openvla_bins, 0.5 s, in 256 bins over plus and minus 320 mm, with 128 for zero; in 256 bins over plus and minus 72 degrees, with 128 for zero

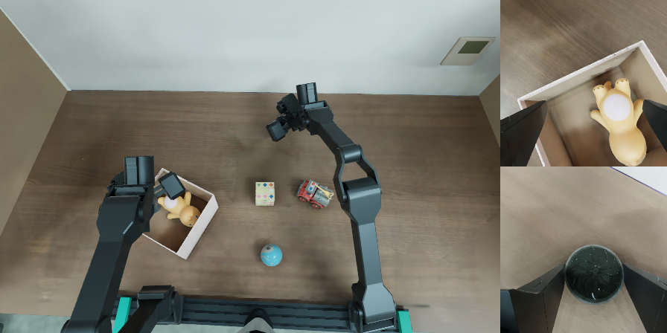R 118 -160 985, -35 -12 93, 82 -52 24, 47. L -264 87 722, -27 3 96, 81 -53 24, 85. Camera 832, -2 -45 -89

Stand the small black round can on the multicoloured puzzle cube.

124 133 100 128 131 136 9 128 128 128 128 128 128 255
